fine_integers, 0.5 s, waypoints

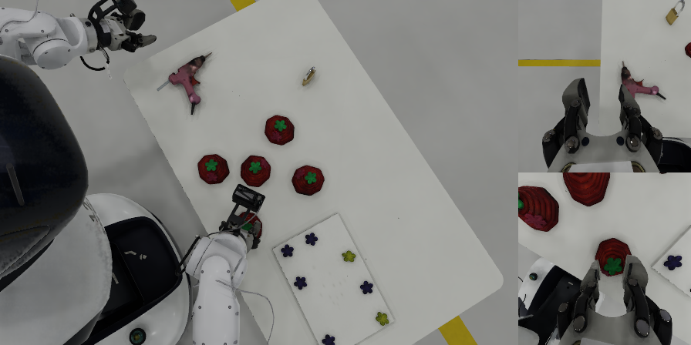R 317 -94 55, 36 23 -90, 54 -84 0, 38. L 356 434 152, 82 2 -58, 2 -100 0, 55. Camera 306 -177 1107, 10 17 -98, 86 -52 0
31715,-9378,5485,-28316,-8290,-6348,3831,35610,43445,15223,-27809,-270,-14422,5486

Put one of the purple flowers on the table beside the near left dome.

32335,-12251,7232,-28341,-8374,-6359,3894,35596,43427,15229,-27745,-337,-14363,5562
